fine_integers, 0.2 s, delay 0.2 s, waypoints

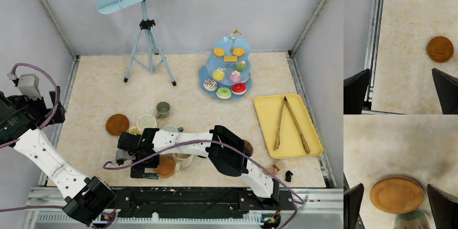R 125 123 28, -1 19 -98, 100 1 -1, 89. L 228 446 292, 80 8 -59, 10 -100 1, 89. Camera -160 12 950, 49 4 -87, 1 -100 -4
12468,12347,2815,-21074,-21229,-1968,8870,22751,44638,29170,-27630,-1429,-14069,8902

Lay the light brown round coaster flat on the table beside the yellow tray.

12690,12377,1912,-21035,-21222,-1876,8980,22695,44586,29157,-27785,-1520,-13968,8979
